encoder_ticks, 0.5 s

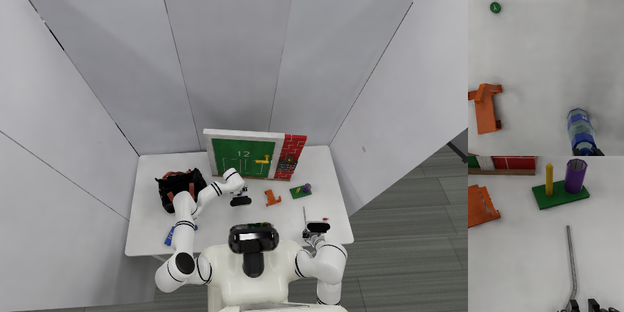R joints -51 121 -99 -119 -154 -53 161, 189 -321 45, 50 -4 -87, -7 -100 0, 16. L joints -70 -111 120 61 130 81 -61, 400 18 120, 19 -10 -98, -3 99 -10, 17. Camera -85 50 1371, 49 -1 -87, -6 -100 -2
1473,3427,925,694,296,1449,3882,16,1254,786,3408,2746,3526,2965,1352,17

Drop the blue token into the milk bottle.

1473,3427,925,694,296,1449,3882,16,1252,794,3440,2737,3502,2941,1346,28
